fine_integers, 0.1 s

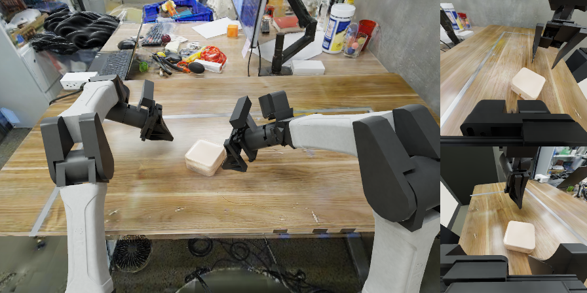R 408 4 74, 25 83 -51, 96 -29 -1, 73. L 498 186 69, 11 -86 -50, -99 -14 3, 0. Camera -77 18 620, 70 2 -72, -1 -100 -3
40836,365,7381,-18573,-13661,-10575,7259,49808,18604,6868,17240,-14637,9562,0

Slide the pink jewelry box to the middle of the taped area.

40551,422,6988,-18597,-13653,-10360,7334,49927,18620,6771,17270,-14620,9595,0
